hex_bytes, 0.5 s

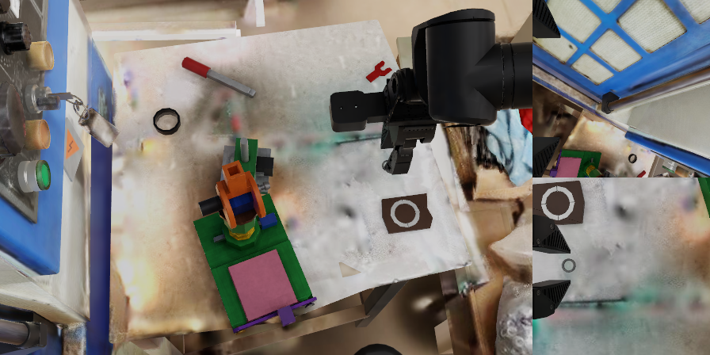R 207 994 433, 0 100 0, -9 0 100, 33. L -209 511 -73, -32 84 44, 81 0 59, 108. Camera 1039, 0 93 37, 100 0 0

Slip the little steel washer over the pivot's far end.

7F48008FB80D7FB7FCB99800800800800800800000
